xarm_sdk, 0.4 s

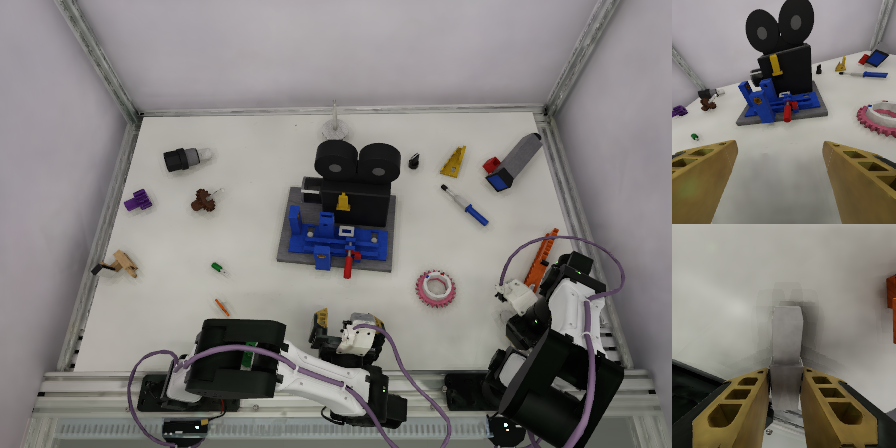R 109 -374 23, -2 3 -100, 51 -86 -4, 26. L 124 -7 106, 97 0 -23, -6 -97 -23, 83. Camera -159 -4 966, 49 2 -87, 0 -100 -2
right.set_servo_cartesian([108.9, -373.6, 23.5, -178.0, 0.3, 30.7])
right.set_gripper_position(234)
left.set_servo_cartesian([123.5, -7.3, 105.9, -134.4, -70.9, -47.2])
left.set_gripper_position(762)

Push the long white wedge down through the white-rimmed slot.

right.set_servo_cartesian([116.2, -378.1, 56.8, -180.3, -0.9, 30.7])
right.set_gripper_position(0)
left.set_servo_cartesian([123.6, -7.0, 105.9, -134.3, -70.9, -47.4])
left.set_gripper_position(755)
